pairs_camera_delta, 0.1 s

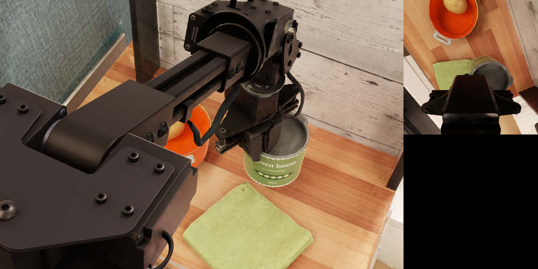R 54 8 600, 1 59 81, 81 -48 34, 6. Camera 595, 0 -58 -81

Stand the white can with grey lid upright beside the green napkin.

position x=+51 y=+18 z=+15 rotation rx=+1.6 ry=+1.2 rz=+0.9 grip=-6
